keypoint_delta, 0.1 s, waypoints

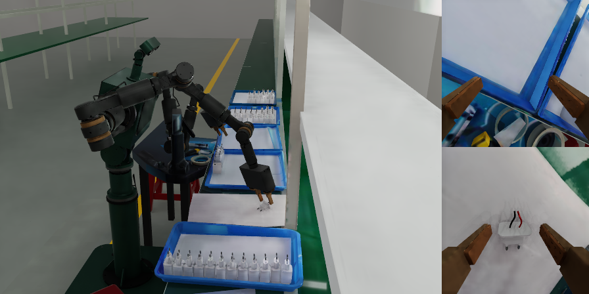R 175 797 1584, 34 94 0, 55 -20 -81, 53. L 8 755 2279, 50 86 -2, 42 -27 -87, 72. Camera 836, 0 34 94, 100 0 0

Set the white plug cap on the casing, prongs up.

R488508489513490526519494518 L500500500501499499501499499
